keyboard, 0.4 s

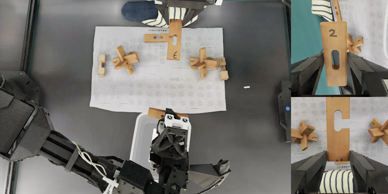R 56 502 283, -5 93 -36, -100 -1 10, 27. L 40 591 82, 8 57 82, -19 81 -55, 27. Camera 790, -2 98 22, 100 2 0

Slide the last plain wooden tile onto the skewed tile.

R> x27 L> d4 r17 w37 i16 q3 l3 x27
